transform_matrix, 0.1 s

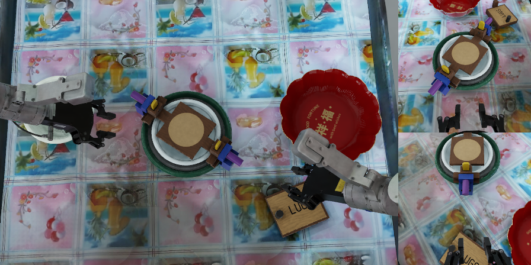R 335 -159 132, 30 55 -78, 86 -51 -3, 31. L 450 185 132, 0 -72 -69, -100 -1 0, 30. Camera 130 21 1089, 30 -1 -95, -3 -100 0
right matrix: 0.418 0.857 0.300 0.335 0.659 -0.514 0.549 -0.159 0.625 -0.031 -0.780 0.132; gripper: 0.031
left matrix: 0.010 -1.000 0.004 0.450 -0.694 -0.010 -0.720 0.185 0.720 0.005 -0.694 0.132; gripper: 0.030

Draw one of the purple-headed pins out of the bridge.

right matrix: 0.435 0.846 0.308 0.363 0.689 -0.533 0.491 -0.130 0.580 -0.001 -0.815 0.151; gripper: 0.032
left matrix: 0.010 -1.000 0.004 0.450 -0.694 -0.010 -0.720 0.185 0.720 0.004 -0.694 0.131
